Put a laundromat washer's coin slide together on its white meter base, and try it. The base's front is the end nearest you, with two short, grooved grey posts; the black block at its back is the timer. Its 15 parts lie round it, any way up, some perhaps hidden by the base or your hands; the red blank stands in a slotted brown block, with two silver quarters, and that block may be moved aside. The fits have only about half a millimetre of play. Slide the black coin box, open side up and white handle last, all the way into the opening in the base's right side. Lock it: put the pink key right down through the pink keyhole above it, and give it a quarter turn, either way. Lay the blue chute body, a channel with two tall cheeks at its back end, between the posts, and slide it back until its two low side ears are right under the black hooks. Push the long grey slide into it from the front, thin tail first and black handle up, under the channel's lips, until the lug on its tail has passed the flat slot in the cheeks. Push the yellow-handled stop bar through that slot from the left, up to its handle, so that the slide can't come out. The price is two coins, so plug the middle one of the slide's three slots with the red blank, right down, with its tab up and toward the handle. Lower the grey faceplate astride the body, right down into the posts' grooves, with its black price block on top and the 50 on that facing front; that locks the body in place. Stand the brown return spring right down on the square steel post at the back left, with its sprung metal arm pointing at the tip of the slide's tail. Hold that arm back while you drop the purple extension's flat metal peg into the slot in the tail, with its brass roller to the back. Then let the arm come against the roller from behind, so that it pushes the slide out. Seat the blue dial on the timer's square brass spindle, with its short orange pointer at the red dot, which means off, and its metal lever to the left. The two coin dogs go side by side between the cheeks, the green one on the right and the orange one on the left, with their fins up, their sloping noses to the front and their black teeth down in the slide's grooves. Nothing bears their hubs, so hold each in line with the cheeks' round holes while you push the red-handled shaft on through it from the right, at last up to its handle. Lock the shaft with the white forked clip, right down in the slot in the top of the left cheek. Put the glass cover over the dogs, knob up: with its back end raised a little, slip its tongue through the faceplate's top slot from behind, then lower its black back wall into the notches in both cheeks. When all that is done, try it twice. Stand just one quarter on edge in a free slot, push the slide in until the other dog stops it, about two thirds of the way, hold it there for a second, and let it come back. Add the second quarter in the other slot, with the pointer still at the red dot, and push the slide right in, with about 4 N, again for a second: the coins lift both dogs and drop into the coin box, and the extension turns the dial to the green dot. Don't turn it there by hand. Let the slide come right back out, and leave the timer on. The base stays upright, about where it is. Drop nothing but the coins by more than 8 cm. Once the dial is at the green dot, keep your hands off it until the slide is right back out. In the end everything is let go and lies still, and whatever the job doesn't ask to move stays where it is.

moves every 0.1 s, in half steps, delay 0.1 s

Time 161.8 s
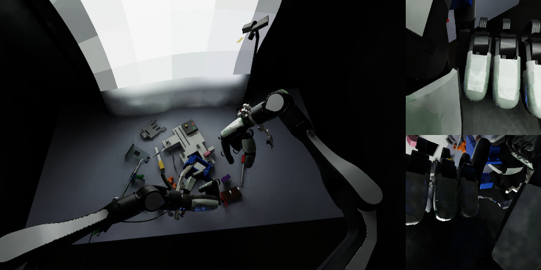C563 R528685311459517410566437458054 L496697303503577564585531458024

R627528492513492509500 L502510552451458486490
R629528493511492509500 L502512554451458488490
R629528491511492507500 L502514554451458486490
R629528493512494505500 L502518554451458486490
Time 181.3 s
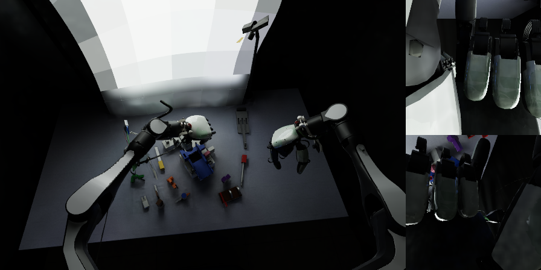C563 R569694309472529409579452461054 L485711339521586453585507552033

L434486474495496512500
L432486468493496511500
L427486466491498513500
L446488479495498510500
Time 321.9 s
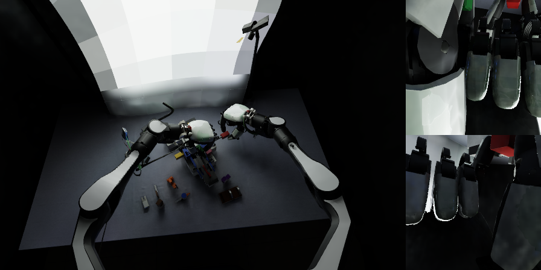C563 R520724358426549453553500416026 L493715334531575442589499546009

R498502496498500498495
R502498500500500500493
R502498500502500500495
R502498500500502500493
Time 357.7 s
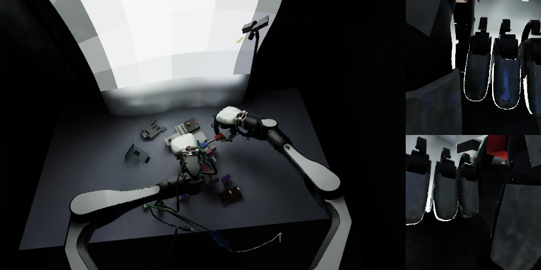C563 R513723355428549451556499417018 L485717332556576532451500587018

R508498503 L500506500
R508498503 L498506502
R506498502 L496502506
R506498502 L495498508
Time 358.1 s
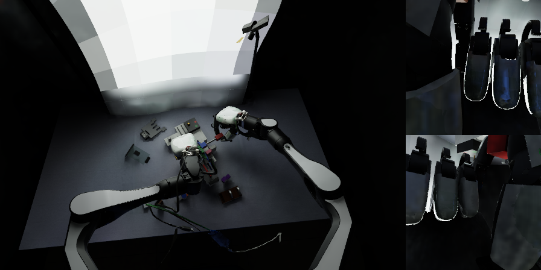C563 R514723355428549451556499417018 L485717332556576532451500587018

R504500502 L496498506
R502500504 L498496502
R502500504 L498494502
R502500504 L498494502
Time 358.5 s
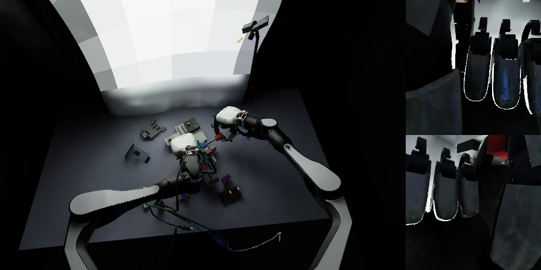C563 R514723355428550451556499417018 L485717332557576531452500588018

R502502504 L498492502
R502504504 L500492500
R502506502 L500494498
R502508500 L502496496
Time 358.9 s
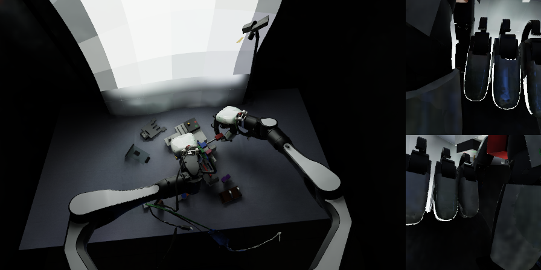C563 R513723355429550451556499417018 L485717332557576531452501588018

R502508498 L500500500
R504508498 L500504502
R502502498
R500498500
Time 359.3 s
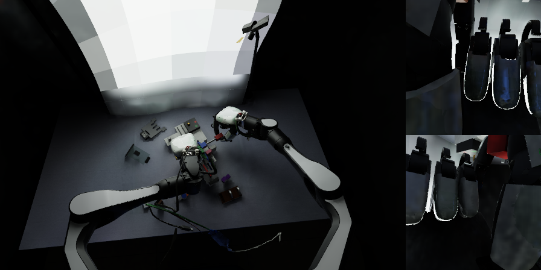C563 R513723355428549451556499417018 L485717332557576531451500587018

hold
hold
hold
hold
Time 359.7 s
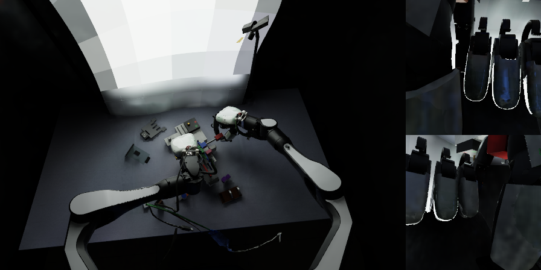C563 R513723355428550451556499417018 L485717332557576531451500587018

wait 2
R504504500 L500504500
R506508500498498502500 L500506502
R502508498 L500506500
R500510496 L500506500
R504506498 L502502498
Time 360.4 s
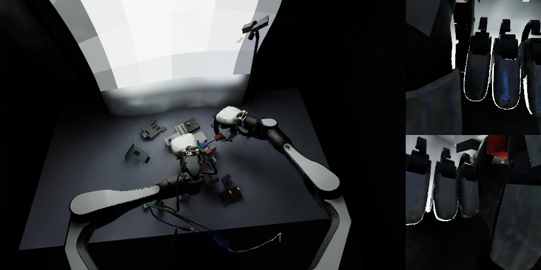C563 R513723355428549450556499417018 L485717332556576532451500587018

R508506499 L504498498
R506504499 L502496498
R504500500 L500496498
R504500500 L500494498
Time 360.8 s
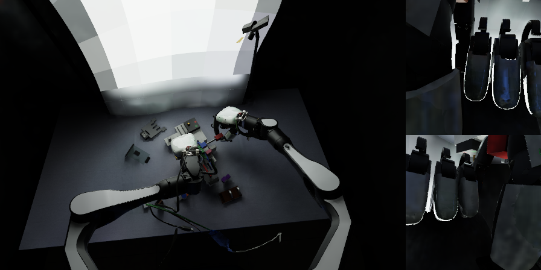C563 R513723355428548450556499417018 L485717332556576532451500587018

R502498500 L498492500
L498492502
R502498500 L496492506
R500500500 L495494508
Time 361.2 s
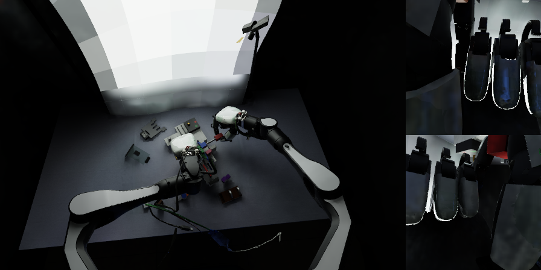C563 R513723355429549450557498418018 L485717332557576531452501588018

R498500502 L495494508
L496498506
R500502502 L498502506
L498504506
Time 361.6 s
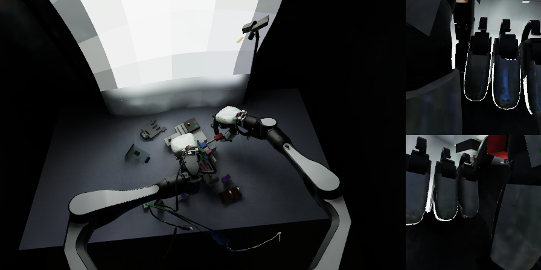C563 R513723355429549450557498418018 L485717332557576530452501588018

R500504502 L498504504
R500506500 L498506504
R500508498 L498506504
R500508496 L498500502
